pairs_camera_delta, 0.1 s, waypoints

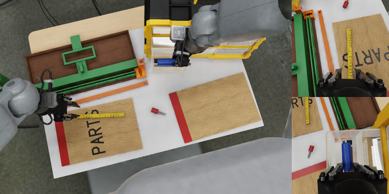R 94 -119 1091, -21 20 96, 1 -98 21, 24. L -239 50 1137, 39 16 91, 3 98 -18, 31. Camera 1197, 0 -21 -98

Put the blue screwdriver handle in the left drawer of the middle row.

R: position x=+1 y=+1 z=+1 rotation rx=-0.1 ry=-0.1 rz=+0.0 grip=-24 | L: position x=-7 y=+6 z=+6 rotation rx=+0.1 ry=+0.1 rz=+0.0 grip=-2
